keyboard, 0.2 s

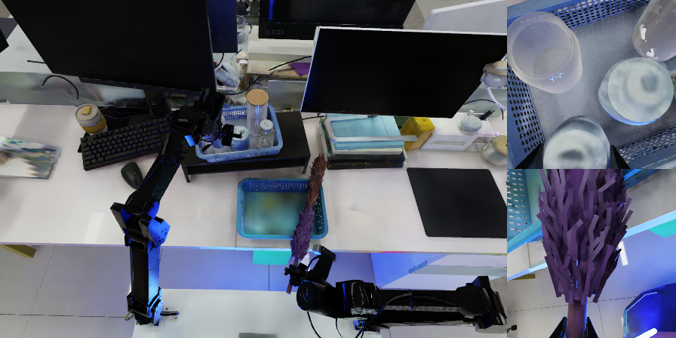R 129 874 201, -40 68 61, 75 62 -20, 12. L -98 726 559, 11 85 51, 98 0 -20, 45. Camera 953, 2 85 52, 100 -2 0

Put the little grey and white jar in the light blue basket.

R> z26 L> a2 f26 k1 q4 x45
